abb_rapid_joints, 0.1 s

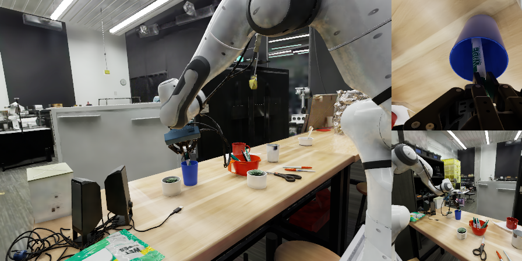R joints 52 27 -47 -110 -4 140 48, 659 28 125, 17 -34 -92, 61 77 -17, 13. Camera -23 545 351, 76 -64 -13, -65 -76 -5
MoveAbsJ [51.5,27.4,-47.5,-110.4,-4.4,139.7,48.0], vmax, fine, tool0;
g_MoveTo 13.0;

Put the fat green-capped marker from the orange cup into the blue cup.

MoveAbsJ [50.8,26.8,-46.4,-112.0,-2.9,141.7,47.3], vmax, fine, tool0;
g_MoveTo 0.0;
